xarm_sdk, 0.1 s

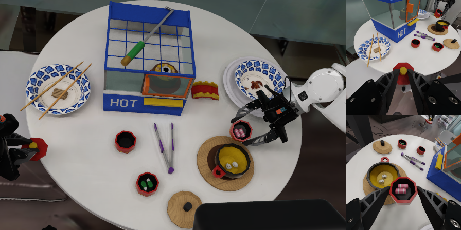R 406 -250 97, -6 67 -74, 86 41 30, 55. L 367 277 125, 41 -56 -72, -81 -59 -1, 16. Camera 5 141 856, 50 -23 -83, -13 -97 19
right.set_servo_cartesian([406.1, -249.8, 96.7, 158.0, -36.9, 129.0])
right.set_gripper_position(674)
left.set_servo_cartesian([367.0, 276.7, 125.1, -179.6, -43.9, -54.3])
left.set_gripper_position(191)

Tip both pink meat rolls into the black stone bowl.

right.set_servo_cartesian([398.4, -253.3, 98.2, 153.7, -29.2, 131.3])
right.set_gripper_position(188)
left.set_servo_cartesian([366.9, 276.8, 125.0, -179.6, -43.9, -54.3])
left.set_gripper_position(0)
